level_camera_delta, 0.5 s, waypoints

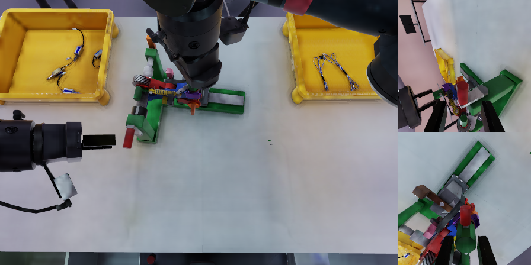R -12 401 244, 1 100 0, 56 0 -83, 26. L -185 436 111, 86 48 16, -49 87 6, 39. Camera 602, 0 96 29, 100 0 0

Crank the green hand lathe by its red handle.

R500500499500500500515 L500500500500500500501
